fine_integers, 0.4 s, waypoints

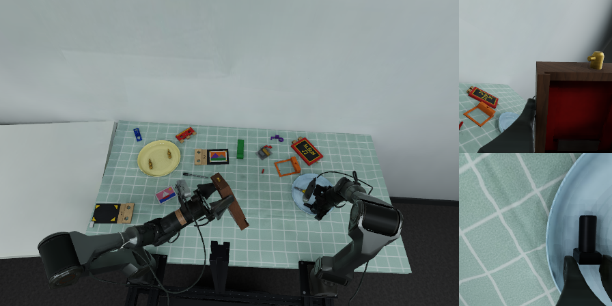R 252 -314 24, 8 16 -98, 89 -46 0, 24. L 182 47 285, 56 -81 15, -74 -41 53, 86. Camera -141 30 1025, 53 1 -85, 6 -100 3
25231,-31378,2429,-25914,-15800,-2360,2363,18165,4667,28547,15267,-3071,13064,8604

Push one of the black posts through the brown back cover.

25201,-31341,2439,-25940,-15842,-2473,2354,18060,5395,30304,14617,-2703,13314,7390
